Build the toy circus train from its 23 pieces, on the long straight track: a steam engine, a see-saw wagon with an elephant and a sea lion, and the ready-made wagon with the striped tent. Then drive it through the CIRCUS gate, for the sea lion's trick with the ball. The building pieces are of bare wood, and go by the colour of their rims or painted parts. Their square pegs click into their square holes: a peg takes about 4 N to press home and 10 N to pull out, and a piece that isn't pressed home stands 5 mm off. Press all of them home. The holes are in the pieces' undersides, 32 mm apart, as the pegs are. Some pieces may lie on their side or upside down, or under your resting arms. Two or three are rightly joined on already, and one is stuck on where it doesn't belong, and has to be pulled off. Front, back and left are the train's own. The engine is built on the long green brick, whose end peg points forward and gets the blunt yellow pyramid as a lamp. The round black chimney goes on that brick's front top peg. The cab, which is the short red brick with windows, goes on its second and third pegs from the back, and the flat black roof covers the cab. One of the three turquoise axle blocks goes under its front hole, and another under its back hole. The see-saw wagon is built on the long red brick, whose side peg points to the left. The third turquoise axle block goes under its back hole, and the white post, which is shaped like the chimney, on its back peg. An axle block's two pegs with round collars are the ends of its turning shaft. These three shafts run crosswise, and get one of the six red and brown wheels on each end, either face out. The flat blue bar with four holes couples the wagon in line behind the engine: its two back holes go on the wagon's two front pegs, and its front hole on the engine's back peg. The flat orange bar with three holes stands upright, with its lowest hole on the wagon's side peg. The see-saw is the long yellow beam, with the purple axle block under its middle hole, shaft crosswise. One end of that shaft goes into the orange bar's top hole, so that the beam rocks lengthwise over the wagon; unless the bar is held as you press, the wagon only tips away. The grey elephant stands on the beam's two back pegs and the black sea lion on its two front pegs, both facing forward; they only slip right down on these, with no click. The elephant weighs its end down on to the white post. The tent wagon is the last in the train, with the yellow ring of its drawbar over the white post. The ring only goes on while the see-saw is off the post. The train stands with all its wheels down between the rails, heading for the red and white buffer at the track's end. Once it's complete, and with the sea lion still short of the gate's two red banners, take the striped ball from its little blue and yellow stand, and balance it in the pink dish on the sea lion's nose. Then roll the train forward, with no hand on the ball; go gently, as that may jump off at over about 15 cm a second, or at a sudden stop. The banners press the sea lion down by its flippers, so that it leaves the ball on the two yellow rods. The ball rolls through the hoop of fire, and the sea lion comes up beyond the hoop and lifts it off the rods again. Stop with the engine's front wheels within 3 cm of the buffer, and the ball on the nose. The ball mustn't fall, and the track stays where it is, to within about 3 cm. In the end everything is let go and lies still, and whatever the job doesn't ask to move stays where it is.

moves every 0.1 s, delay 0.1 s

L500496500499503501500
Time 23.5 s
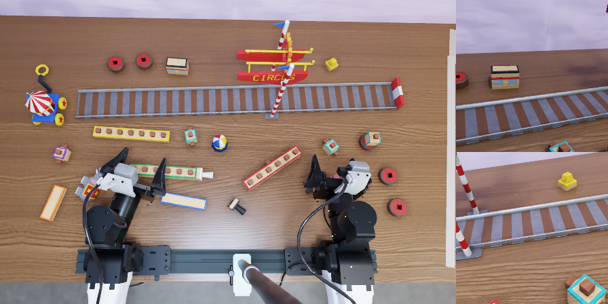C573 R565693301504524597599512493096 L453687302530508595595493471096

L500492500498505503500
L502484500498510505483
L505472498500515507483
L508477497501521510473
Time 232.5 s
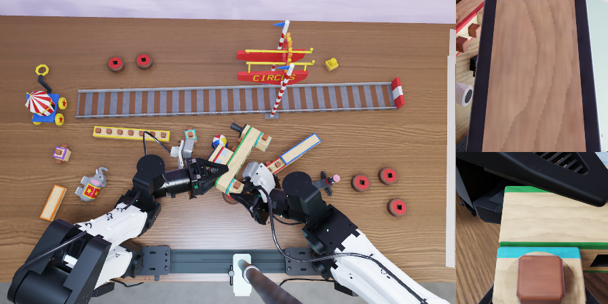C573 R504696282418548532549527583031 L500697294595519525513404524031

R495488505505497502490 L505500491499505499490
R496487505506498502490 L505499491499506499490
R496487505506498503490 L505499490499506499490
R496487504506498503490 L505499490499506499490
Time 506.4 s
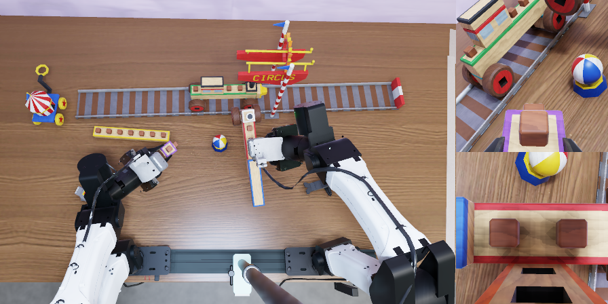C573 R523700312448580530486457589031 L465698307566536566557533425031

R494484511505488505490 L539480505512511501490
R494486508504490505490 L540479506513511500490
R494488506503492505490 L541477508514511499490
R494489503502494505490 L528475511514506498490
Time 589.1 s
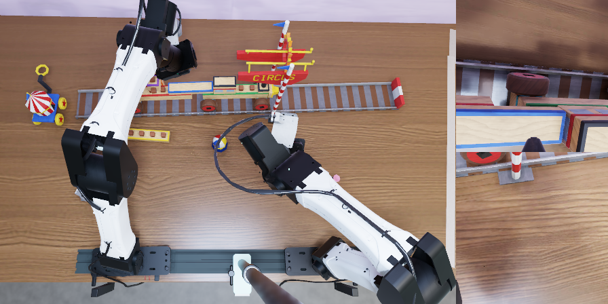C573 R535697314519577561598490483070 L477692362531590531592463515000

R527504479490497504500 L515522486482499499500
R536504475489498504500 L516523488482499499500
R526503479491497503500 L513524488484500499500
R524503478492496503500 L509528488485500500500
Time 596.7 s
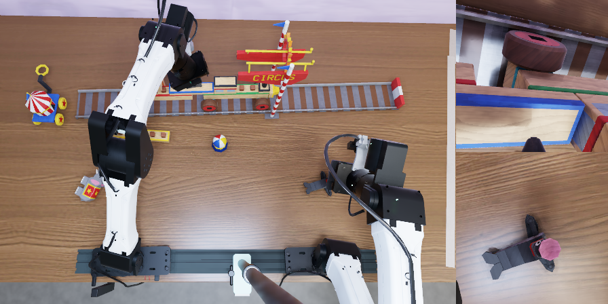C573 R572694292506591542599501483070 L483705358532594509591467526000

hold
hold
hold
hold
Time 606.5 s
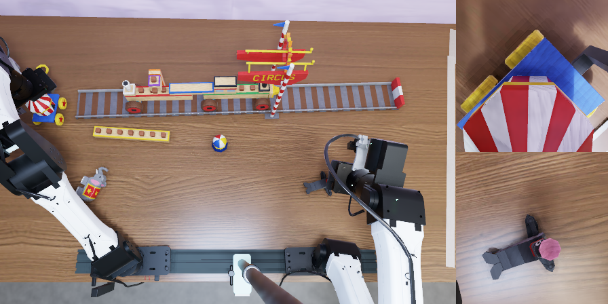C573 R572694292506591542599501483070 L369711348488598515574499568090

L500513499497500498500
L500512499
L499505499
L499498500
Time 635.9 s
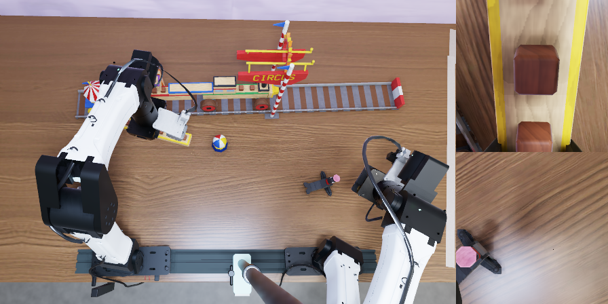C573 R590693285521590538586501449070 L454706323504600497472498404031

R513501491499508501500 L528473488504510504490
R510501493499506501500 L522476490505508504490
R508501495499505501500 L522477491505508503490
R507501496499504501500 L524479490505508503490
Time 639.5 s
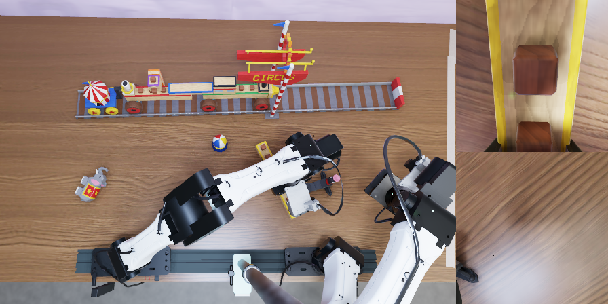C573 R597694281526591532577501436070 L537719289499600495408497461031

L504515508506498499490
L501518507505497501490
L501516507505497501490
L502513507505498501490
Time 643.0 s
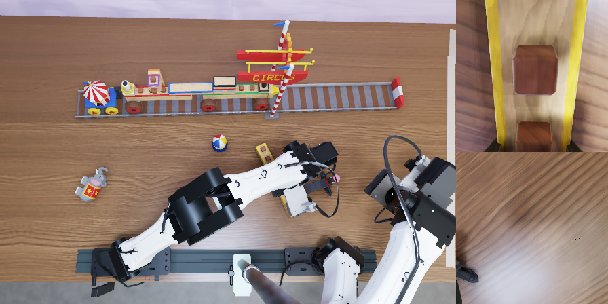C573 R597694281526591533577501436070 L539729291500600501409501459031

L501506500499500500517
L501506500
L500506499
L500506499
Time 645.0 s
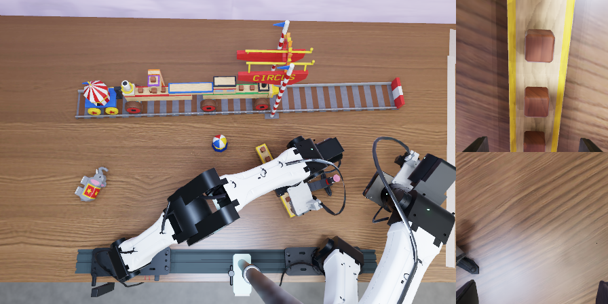C573 R594694283524591534586496449052 L538722290499600500411499455048

R488509499492483496488 L469465504503480494500
R488510499491481496488 L466473506503477493500
R489510498491484497494 L472482504503481494500
R489511497490483496500 L473480506504479493500
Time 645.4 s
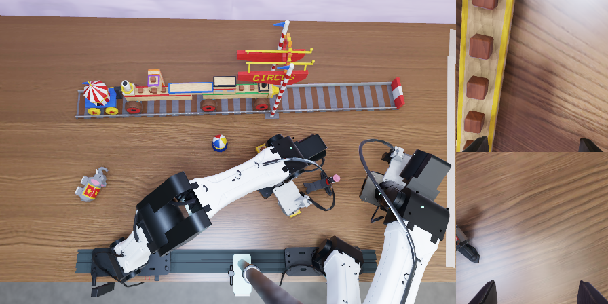C573 R590694284522591534593491466038 L526714289500600500420500440048

R488511498490481496500 L474478507505477491500
R486512499489477495500 L466479506504474491500
R485512498488476495500 L463477507505472490500
R486512498488475494500 L466478508505471489500
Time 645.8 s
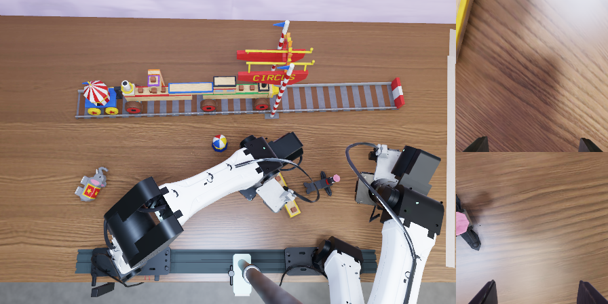C573 R587695285519593532598485485037 L515712289503600502434504425048

R486512497488475494500 L468480507505471490500
R487511497488475494500 L469482507504472490500
R487511497487475494500 L469484507504472490500
R487511497487475494500 L469485506504471490500
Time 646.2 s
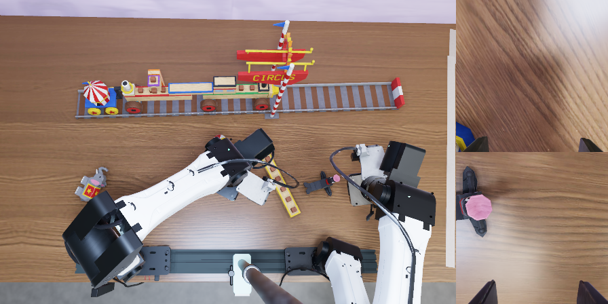C573 R582697286517594529597479512037 L502708290508600506457509410048

R488510498488475494500 L470485506504471490500
R489508498489475494500 L471485506504471491500
R489507499489475494500 L471486506504471491500
R489506499489475493500 L471487505504472491500
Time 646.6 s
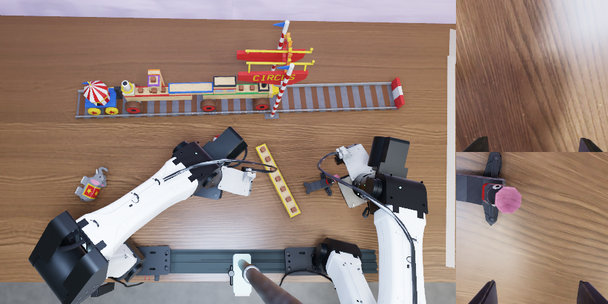C573 R578699287515596524589476538037 L491705290512599510484512402048

R488506499489475493500 L471488505504472491500
R489506498489475493500 L471488506504472491500
R489507498489475493500 L472489506504471491500
R490507498489475493500 L472489505504472492500
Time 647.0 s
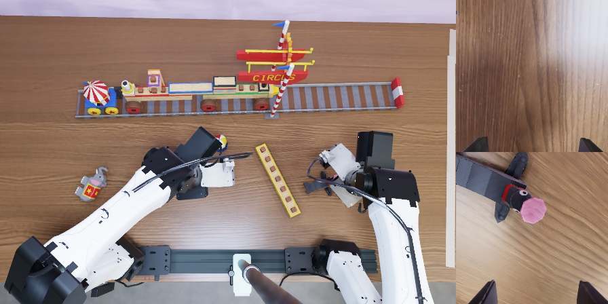C573 R574700288515597521575475561037 L481703290514598515512513402048

R489507498489475493500 L472489504504472492500
R490507498489475493500 L472490504504472492500
R490507498489475493500 L471491503503472493500
R490508498489475493500 L470491502503472493500
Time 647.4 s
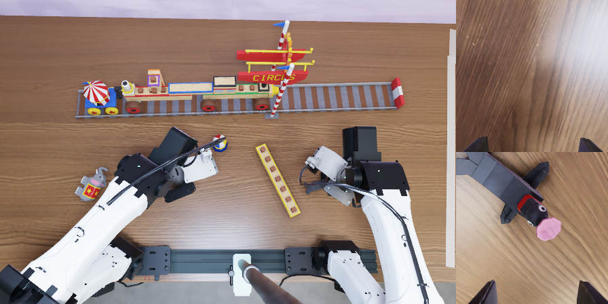C573 R570702289516597517556477580037 L472701291515597521539514409048

R490509497489474493500 L471491502503472493500
R490509497488474493500 L471492502503472493500
R490509498489474493500 L471492501503472494500
R490510499489474493500 L471493501503472494500
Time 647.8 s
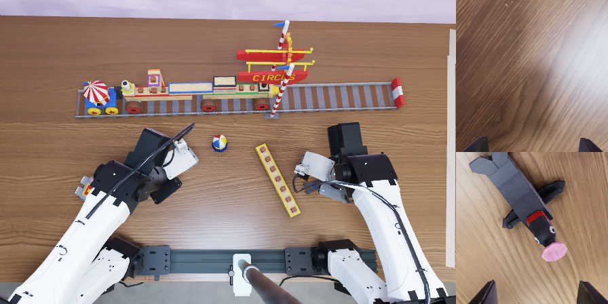C573 R567703290517598513532482593037 L463699292514595526563512424048

R491511499489474493500 L471493501504472494500
R494514499489475492500 L471493501504472494500
R497515499490475492500 L471493501504473494500
R500516499491476493500 L471493502504473495500
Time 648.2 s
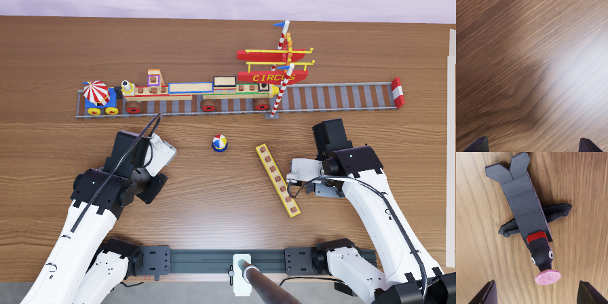C573 R563706291519598510507488599037 L454698292511594531582509444048

R503517496491477493500 L472493502504473495500
R505519493490480494500 L472493501505473495500
R505519491490483494500 L471493501505473495500
R505519491491487495500 L470492501505473496500
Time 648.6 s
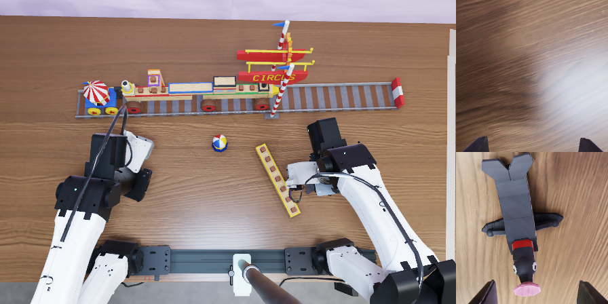C573 R563709292522597510487492599037 L445696292507593535595505469048

R505518491493491496500 L471492502505474496500
R505516490494494496500 L480494502505481497500
R504512490494496497500 L482493502505483498500
R504510490494498497500 L484492502505484499500
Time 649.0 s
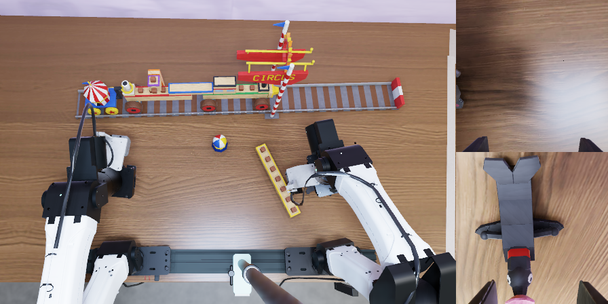C573 R564712293522597511478494597037 L437696292502593537600502492048

R503509489494499497500 L483493503505484499500
R503509489494499497500 L483492503506486499500
R503509488494499497500 L484491503506488500500
R503508489495500498500 L485491504506489501500
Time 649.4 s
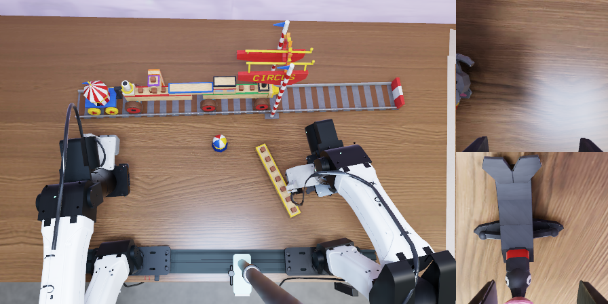C573 R564713293523597510477496597037 L433696292499593537600499505048

R502505492496500499500 L489491504506491501500
R501501495 L488491505506491501500
R501500497 L487490505506490501500
R501500497 L488490505506492501500
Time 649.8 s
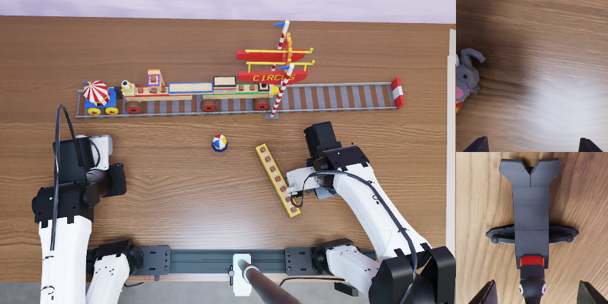C573 R565714291524597507477499597037 L431695291497593537599498512048

L491490505506494502500
L493490506506496502500
L494490506506497502500
L494490506506497502500
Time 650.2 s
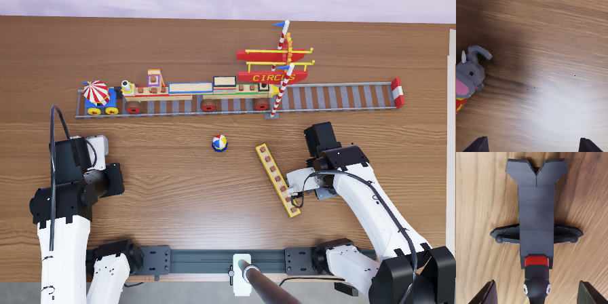C573 R565714290525597506477500597037 L430695291497593537599497516048

L495490506506497502500
L495491506506498502500
L496492506505498502500
L497494505503499502500
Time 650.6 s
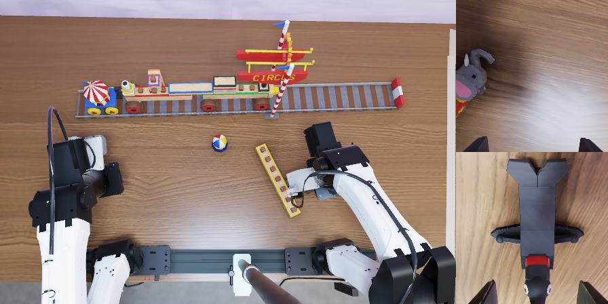C573 R565714290525597506477500597037 L429694292496591540598497517048

L498497503
L498499502
L499500500
hold
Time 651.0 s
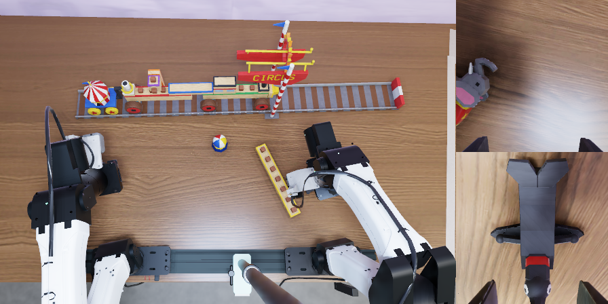C573 R565714290525597506477500597037 L429693293495590542598497518048

hold
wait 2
R500504501
R501508501
R502511502
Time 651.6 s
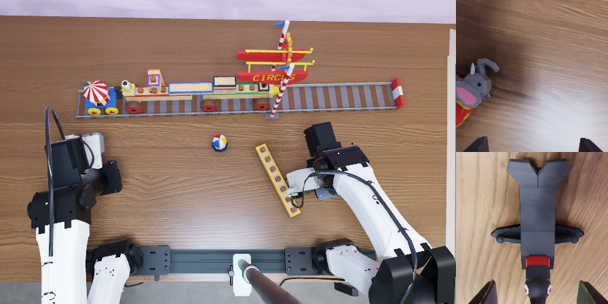C573 R565715290525597506477500597037 L429693293494590542598498518048

R503513503
R504515505
R504517506
R504518507
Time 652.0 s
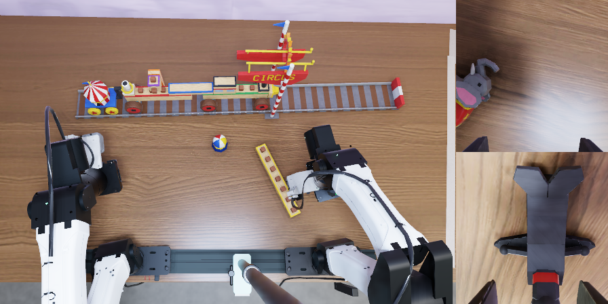C573 R566719289525597504477502597037 L429693293494590542598498518048

R504518508503499500500
R504516508503499500500
R503515508503499500500
R503513509
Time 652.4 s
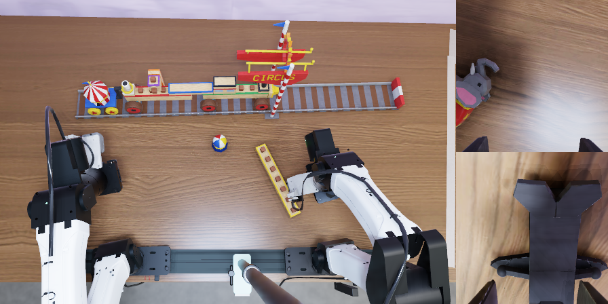C573 R567724289525597504476502597037 L429693293494590542598498518048

R503511508
R503509507
R503509506
R503509505
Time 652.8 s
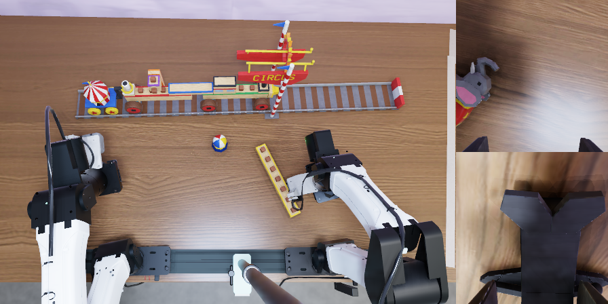C573 R568727290525597505475501597037 L429693293494591542598498518048

R504510505
R503508505
R502505505
R501502504
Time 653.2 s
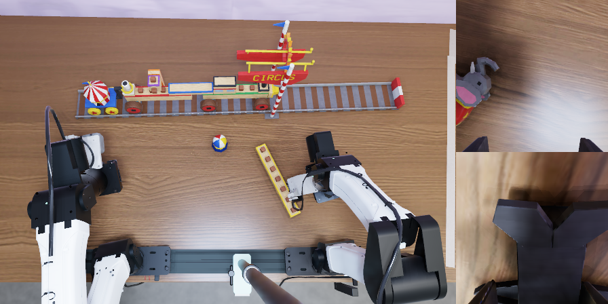C573 R568730290525597505475501597037 L429693293494591542598498518048

R501501504
R501501503
R501502502
R501501502
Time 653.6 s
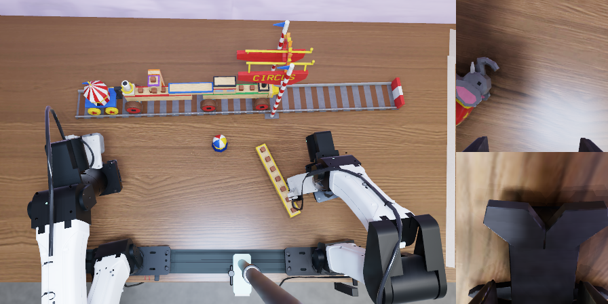C573 R568730291525597506475500597037 L429693293494591542598498518048

hold
hold
hold
R501500500500500500493
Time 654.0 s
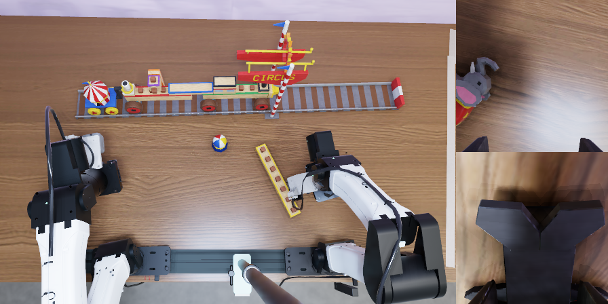C573 R569730291525597506476500597037 L429693293494591542598498518048

R501500500500500500493
R500500500500500500486
R500500500500500500486
R500500500500500500486
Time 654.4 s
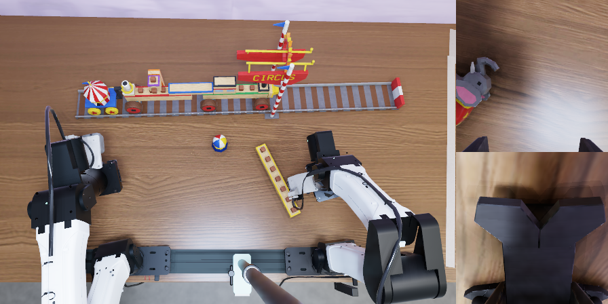C573 R569730291525597506476500597025 L429693293494591542598498518048

R500500500500500500487
R500500500500500500493
R500500500500500500493
R500500500500500500493
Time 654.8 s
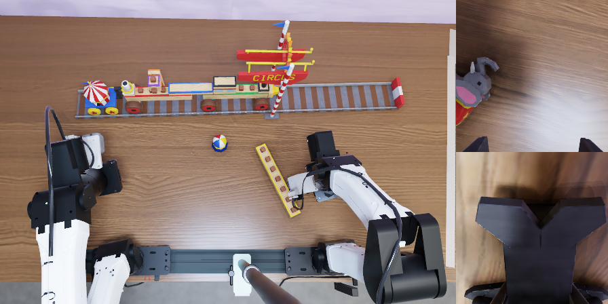C573 R569730291525597506476500597023 L429693293494591542598498518048

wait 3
R500490500 L509501499501503499500
R500480500 L519503497502506498500
R500474499500506501490 L532505494503510495507
R499471502502512502490 L540508490504512493507
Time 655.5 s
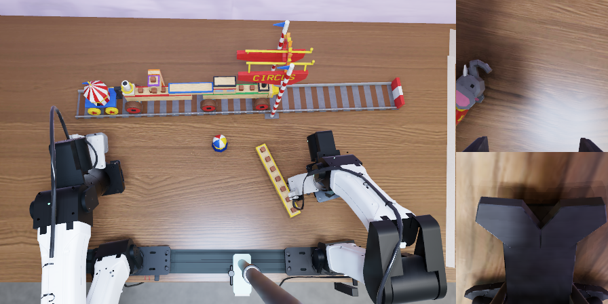C573 R569728291525597505476501597023 L432692293496590544599498513049

R497473498502518504490 L543512488503513491511
R494476493501522505490 L546513488503514490508
R493480492500520505490 L536511492503510491505
R488482490501521505490 L537511493503511490508
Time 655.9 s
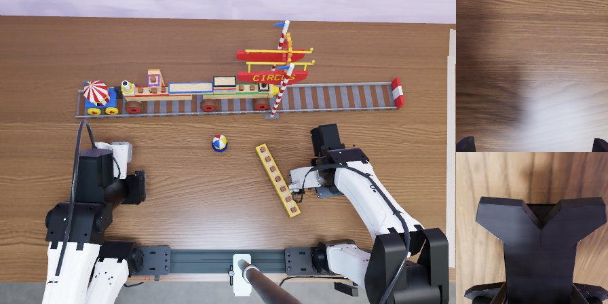C573 R569722291524597504490499599023 L445694289509588547600492495062

R482483488501523505490 L539510494505513490508
R484485490501520505490 L533508495504511491500
R481484490501522505490 L536508495504512490500
R480485489502525505490 L539507496505513489500
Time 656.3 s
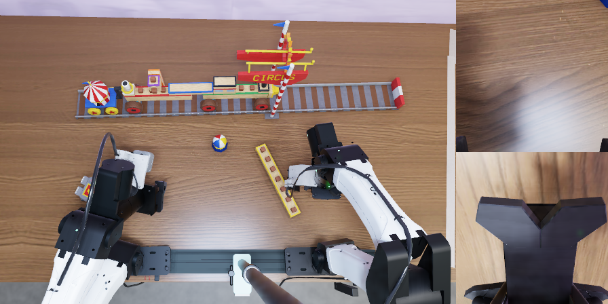C573 R565719288521598499508499600023 L456696287523584549597485480069

R483487491502520504490 L532507497504511491500
R482487490501522504490 L535506496505513490500
R481486489501525504490 L538505497506514489500
R476485488500528504490 L547507494507519487500
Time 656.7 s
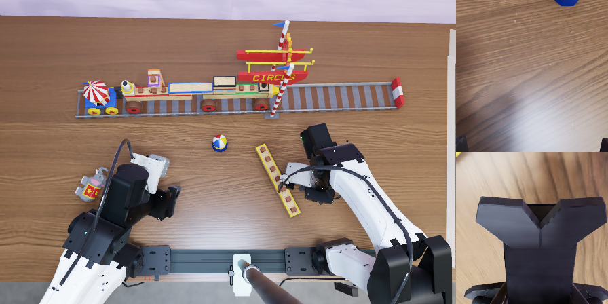C573 R561717285519598495527499596023 L466697285536581547592480465069

R474485486500530503490 L550506493507520486500
R474486485499531502490 L550503495508519486500
R474487483498532502490 L552502495508520485500
R482489487498525501490 L538501498506513488500
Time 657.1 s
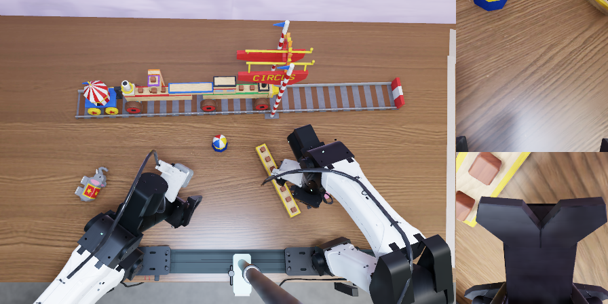C573 R554714282516598491549500587023 L480700281553574541579474445069

R481490486497525500490 L538500498506513488500
R479491484497525499490 L542499497507515487500
R481492487497521499490 L536500496506513489500
R483496487497522499490 L538501495506515489500
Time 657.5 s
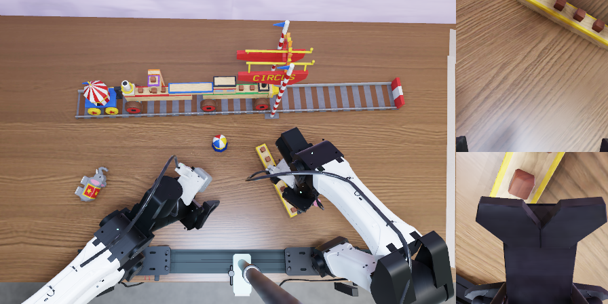C573 R548712278515598486566501575023 L491702280565568535568471432069

R484500487497524498490 L542499494507516488500
R486501489498521498490 L538496494507514488500
R490503492498520499490 L537497493507514489500
R496504495498519499490 L533496494507513489500
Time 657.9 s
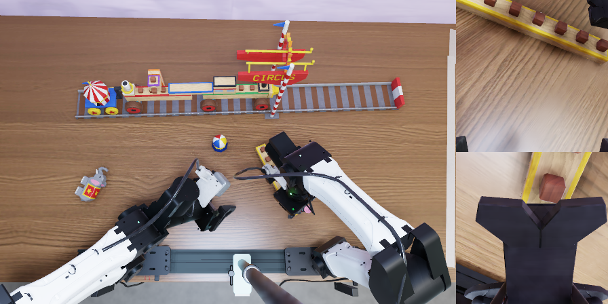C573 R545713275514597482579500561023 L501704278572563527556469423069

R499505497498517499490 L533495495507512489500
R500508498499514499490 L529496494506511490500
R501509498500511500490 L524495494506509491500
R500509499500509500490 L520495494505508492500
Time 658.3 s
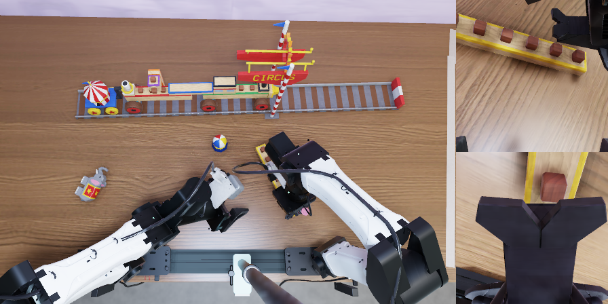C573 R545715275513597478587499550023 L510705277578558522546469417069

R500507500500508501490 L517496495504507493500
R499505501500507501490 L514497495503506494500
R499506500500506501490 L513497495503506494500
R499507499500505501490 L513496495503506494500
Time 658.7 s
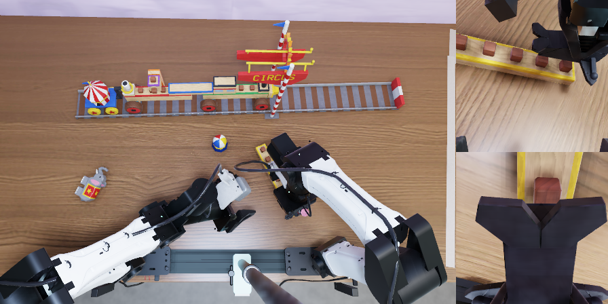C573 R545717275512597478589499545023 L514705276581555519541469414069

R500508499500504501490 L513496495503506495500
R500507500500504501490 L511495495503505495500
R499504501500503501490 L509494496503504495500
R498502501 L507493497503503495500
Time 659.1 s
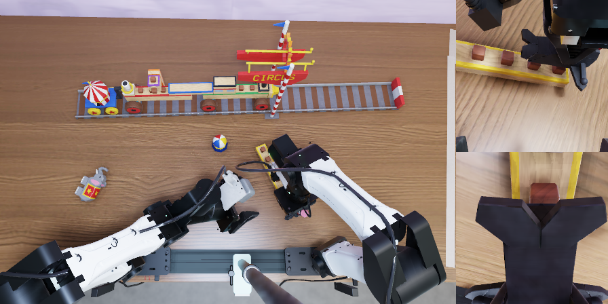C573 R546720274512597477590499543023 L516706275583554517538469413069

L505494497502503496500
L504495497502503497500
L504496497502503497500
R499500498 L503496497501502497500
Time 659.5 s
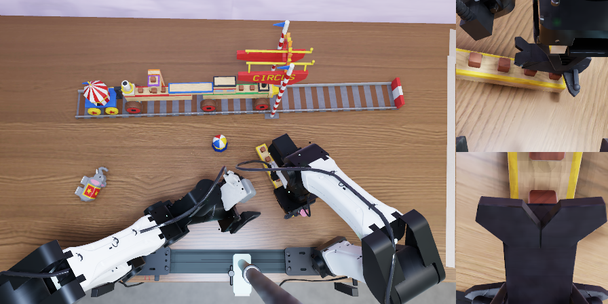C573 R546720275512597478590499543023 L517705275584552517537470412069

L502498498
L500501498
L499503498
L498504498
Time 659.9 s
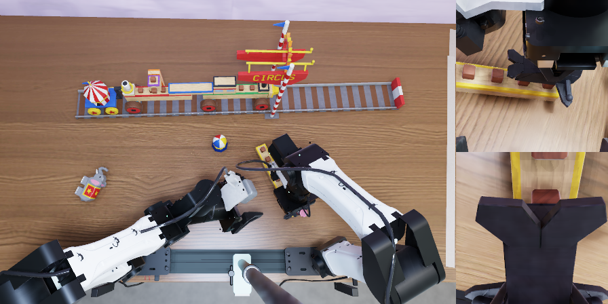C573 R545720274511597477591500542023 L518703275586549516534470411069

L498505499
L498504499
L498503500
hold
